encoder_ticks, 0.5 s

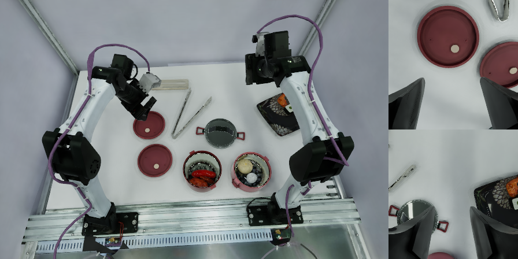R joints 6 101 105 -50 -1 0, 450 -251 252, 69 9 -72, 12 -99 -1, 51. L joints -14 111 105 -68 15 36, 392 190 157, 22 -31 -92, -79 -61 2, 80. Camera -86 -7 876, 47 -2 -88, -5 -100 -1
2118,3203,3239,1477,2039,2051,51,1893,3305,3240,1279,2218,2462,80

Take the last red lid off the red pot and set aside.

2118,3203,3239,1477,2039,2051,52,1895,3291,3245,1274,2219,2464,80
